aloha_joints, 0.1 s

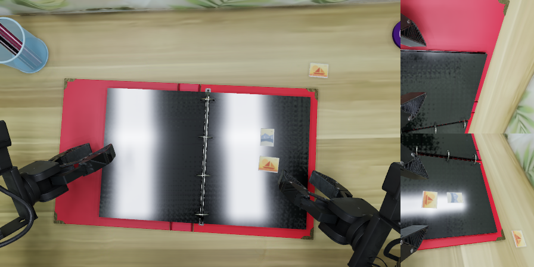R joints 41 -38 -10 -141 -92 45 -35, 261 -172 80, 46 40 -79, -5 -88 -48, 71. L joints 24 38 16 -121 86 66 14, 314 226 55, 41 -51 -75, -4 -84 55, 71. Camera 308 -8 720, 6 4 -100, 0 -100 -4
[0.427, 0.668, 0.273, -2.112, 1.505, 1.146, 0.251, 0.65, 0.721, -0.669, -0.172, -2.455, -1.600, 0.783, -0.610, 0.66]

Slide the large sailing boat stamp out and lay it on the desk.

[0.442, 0.661, 0.276, -2.144, 1.508, 1.147, 0.298, 0.65, 0.722, -0.664, -0.151, -2.436, -1.565, 0.779, -0.597, 0.65]
